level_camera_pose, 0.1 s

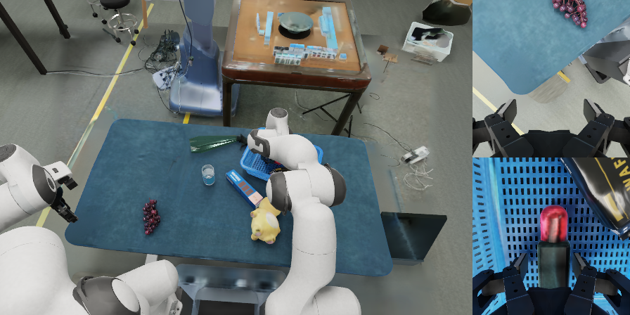R 193 1168 767, 1 100 0, -41 0 -91, 56. L -543 886 357, 1 100 -3, 73 -3 -69, 85. Camera 1194, 2 84 55, 100 -2 0
R548792442501600500459500409056 L364721339501600497573497431085

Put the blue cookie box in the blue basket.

R548786440501600497458498409056
